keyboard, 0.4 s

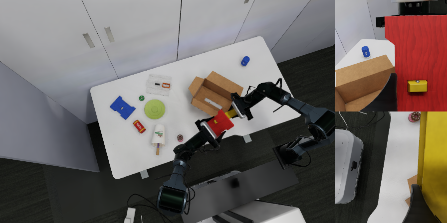R 320 1163 330, -45 86 -24, -49 -1 87, 34. L 229 1106 255, 75 26 61, 61 10 -79, 77. Camera 1455, 0 96 28, 100 0 0

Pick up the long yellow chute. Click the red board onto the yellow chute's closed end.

R> d2 f1 z11 L> a1 w1 x41
